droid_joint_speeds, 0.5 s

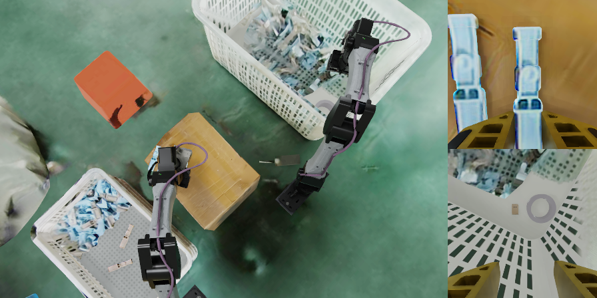R joints -62 111 101 -67 -1 -2, 196 -681 433, 11 -20 -97, -87 -50 0, 41. L joints -42 129 97 -43 8 19, 353 -31 298, 11 -27 -96, -88 -47 3, 18. Camera 82 20 1506, 18 -18 -97, -71 -70 0

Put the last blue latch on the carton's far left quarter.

[0.00, 0.00, 0.01, -0.01, 0.00, 0.00, 0.56, 0.00, 0.00, -0.01, 0.01, -0.01, 0.00, 1.00]
